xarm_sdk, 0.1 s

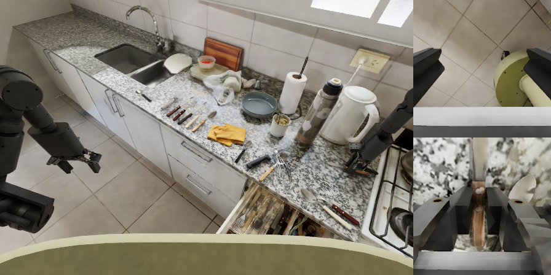R 557 -572 20, 0 0 -100, 93 -36 0, 13. L 466 411 124, -2 -1 -100, 2 -100 1, 78. Base. Camera 117 -1 688, 66 1 -75, 1 -100 0
right.set_servo_cartesian([557.2, -571.7, 19.9, -179.8, 0.2, 68.8])
right.set_gripper_position(145)
left.set_servo_cartesian([465.6, 410.6, 123.7, 179.5, 1.3, 1.4])
left.set_gripper_position(850)
base.move(0.0, 0.0, 0.0)

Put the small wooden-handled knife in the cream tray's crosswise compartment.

right.set_servo_cartesian([557.5, -572.5, 31.7, -179.9, 0.2, 69.0])
right.set_gripper_position(0)
